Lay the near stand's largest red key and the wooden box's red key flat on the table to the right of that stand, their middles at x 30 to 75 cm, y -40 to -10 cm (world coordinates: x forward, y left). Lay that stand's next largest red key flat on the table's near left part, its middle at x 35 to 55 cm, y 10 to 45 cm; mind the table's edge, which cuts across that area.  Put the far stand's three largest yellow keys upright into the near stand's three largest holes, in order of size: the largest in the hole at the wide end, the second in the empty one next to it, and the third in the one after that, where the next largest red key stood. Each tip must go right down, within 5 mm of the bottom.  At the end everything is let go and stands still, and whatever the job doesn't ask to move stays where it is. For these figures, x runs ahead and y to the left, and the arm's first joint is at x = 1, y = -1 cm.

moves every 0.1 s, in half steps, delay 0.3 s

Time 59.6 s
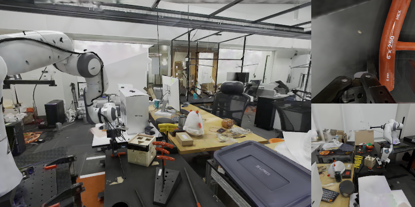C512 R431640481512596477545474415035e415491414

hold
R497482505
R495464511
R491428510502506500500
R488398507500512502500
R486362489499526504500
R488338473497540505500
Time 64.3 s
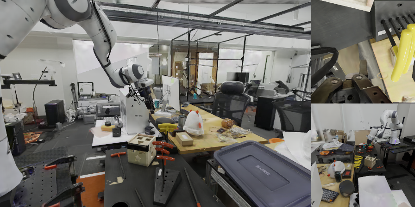C512 R498567485536593506508490599049e420449393

R533540545
R523528534
R517518524
R512516519
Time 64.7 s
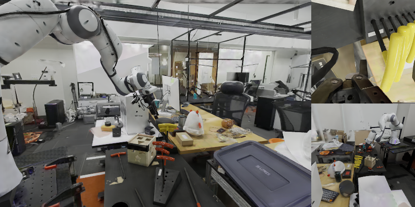C512 R504576492538592507508489599049e424460400

R510516517
R509518516
R508514518
R506508518
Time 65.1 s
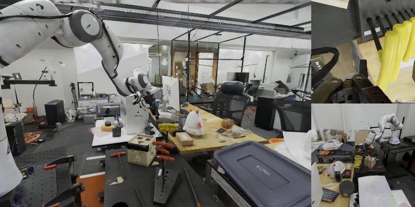C512 R505577493538592507508489599049e425463401

R505500515
R502494511
R499492506
R498492501
